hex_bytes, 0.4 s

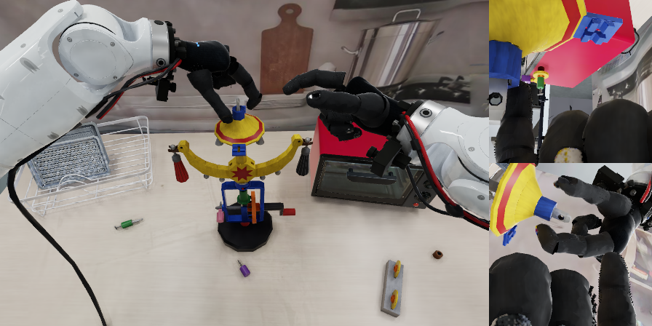R 73 224 330, -93 -32 -19, 29 -31 -91, 50, tips -22 -122 197, -13 -192 195, -4 -127 90, 6 -125 86, 10 -127 69. L -21 287 406, 34 87 -36, 73 -1 68, 35, tips -31 135 191, -24 175 184, -11 134 94, -1 132 80, 10 126 67. Camera 697, -2 72 69, 100 3 0

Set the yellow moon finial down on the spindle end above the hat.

83A7AD5029D3A749066AC8008008008008008008008008008008008008008008007FD8095977F2806801951800800800800800800800800800800800800800800800
